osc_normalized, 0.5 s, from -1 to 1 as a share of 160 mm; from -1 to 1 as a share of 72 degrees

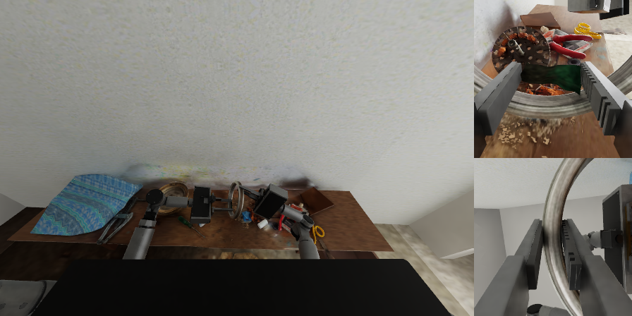R 497 -14 285, 31 90 30, -7 34 -94, 13. L 485 39 174, 13 -93 -33, -99 -14 0, 42. Base. Camera 139 1 753, 77 0 -64, 0 -100 0

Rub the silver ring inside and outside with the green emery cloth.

[0.000, -0.003, 0.004, -0.001, -0.006, -0.001, 1.00, -0.197, -0.068, 0.122, -0.064, 0.483, 0.174, 0.21, 0.000, 0.000, 0.000]
